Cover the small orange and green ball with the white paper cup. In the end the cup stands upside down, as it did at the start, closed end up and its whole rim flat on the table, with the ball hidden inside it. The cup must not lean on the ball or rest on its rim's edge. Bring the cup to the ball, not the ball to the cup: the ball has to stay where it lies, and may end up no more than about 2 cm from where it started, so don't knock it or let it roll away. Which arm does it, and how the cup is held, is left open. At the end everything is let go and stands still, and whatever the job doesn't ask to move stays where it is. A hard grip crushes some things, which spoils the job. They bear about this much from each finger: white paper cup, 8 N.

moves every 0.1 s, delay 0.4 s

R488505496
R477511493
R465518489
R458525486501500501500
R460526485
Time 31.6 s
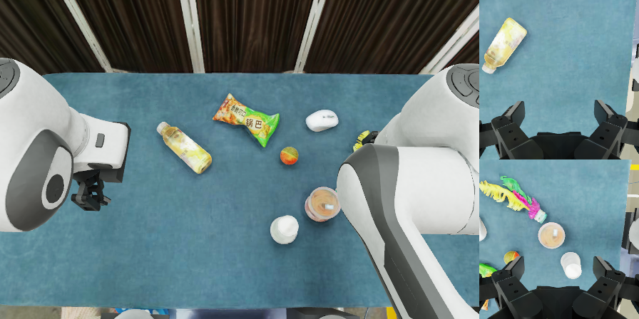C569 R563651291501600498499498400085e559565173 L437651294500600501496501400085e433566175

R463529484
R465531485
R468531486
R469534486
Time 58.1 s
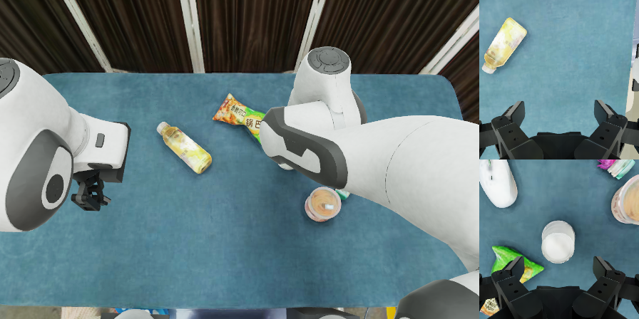C569 R538692332499600500504500400085e557563236 L437651294500600501496501400085e433566175

hold
hold
hold
hold
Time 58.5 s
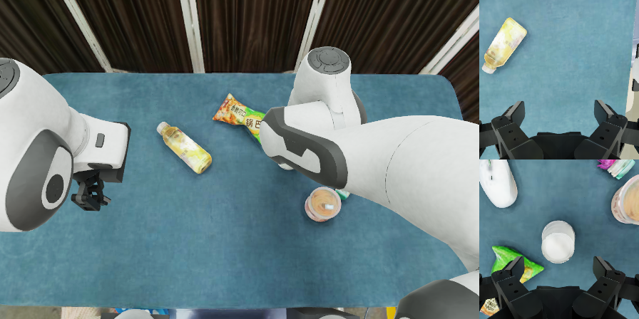C569 R538692332499600500504500400085e557563236 L437651294500600501496501400085e433566175

hold
hold
hold
hold
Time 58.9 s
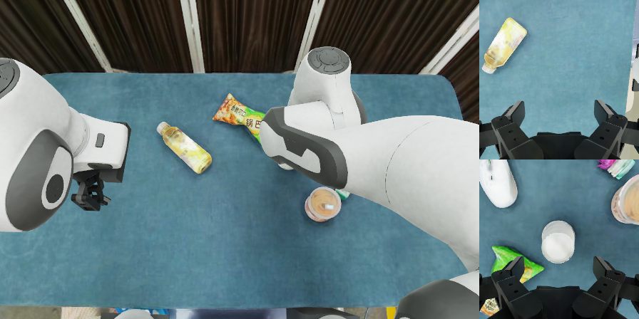C569 R538692332499600500504500400085e557563236 L437651294500600501496501400085e433566175

done
